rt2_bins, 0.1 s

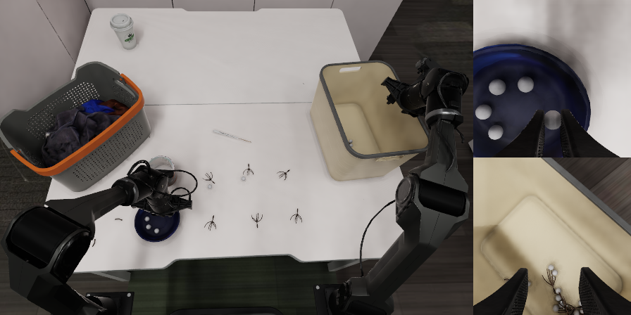R 494 -500 256, 46 -18 -87, -64 -75 -18, 39. L 259 169 50, -2 0 -100, -5 -100 0, 13. Camera -2 -2 866, 48 -5 -88, -3 -100 3

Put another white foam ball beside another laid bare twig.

0 128 128 128 128 128 128 153 128 128 128 128 128 128 236
